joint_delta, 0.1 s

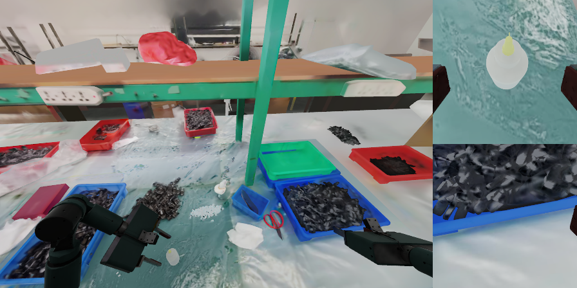R joints 109 -73 62 146 -2 -110 -147, 416 -425 137, 65 -1 -76, -2 -100 0, 86. L joints -104 -100 118 -141 -35 127 43, 375 183 93, -8 -61 -79, -99 13 0, 66. Base. Camera 207 -1 645, 79 2 -61, 1 -100 -1

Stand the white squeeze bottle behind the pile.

L517500517508523479512500 B500500500
